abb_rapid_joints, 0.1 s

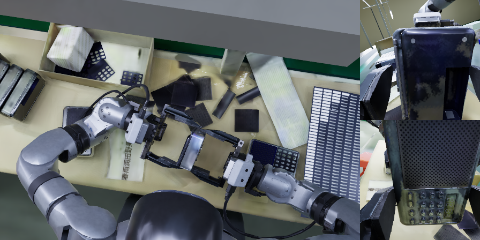R joints -43 -69 84 -18 32 -43 -1, 190 -8 116, 25 97 -1, 94 -24 25, 70. L joints -51 59 -79 7 -69 -55 -62, 190 13 141, -27 -94 20, -94 21 -28, 79. Camera 94 12 935, 18 3 -98, 16 -99 0
T_ROB_R: MoveAbsJ [-43.1,-69.0,84.0,-18.2,31.6,-43.1,-0.5], vmax, fine, tool0;
T_ROB_R: g_MoveTo 70.3;
T_ROB_L: MoveAbsJ [-51.4,58.8,-79.0,7.1,-69.1,-55.3,-61.7], vmax, fine, tool0;
T_ROB_L: g_MoveTo 79.0;

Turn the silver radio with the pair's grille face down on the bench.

T_ROB_R: MoveAbsJ [-43.1,-68.9,84.1,-18.1,31.7,-43.2,-0.6], vmax, fine, tool0;
T_ROB_R: g_MoveTo 57.9;
T_ROB_L: MoveAbsJ [-51.4,58.7,-79.3,6.4,-67.4,-54.9,-60.0], vmax, fine, tool0;
T_ROB_L: g_MoveTo 58.4;
